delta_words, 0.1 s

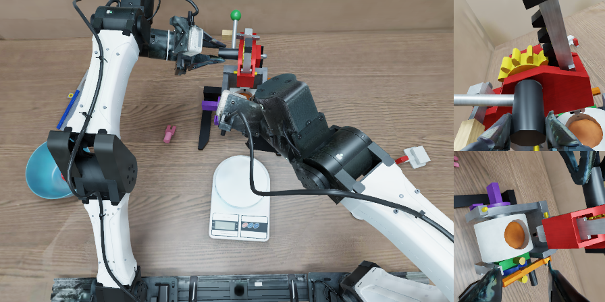R 43 504 277, -33 65 68, 29 -62 73, 29. L -22 509 411, 97 26 2, -8 38 -92, 22. Camera 792, -1 94 35, 100 1 0

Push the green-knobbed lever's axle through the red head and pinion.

R right 1 down 1 tipaway 0 close 1 L right 1 down 3 near 1 tipnear 1 tipright 1 close 10
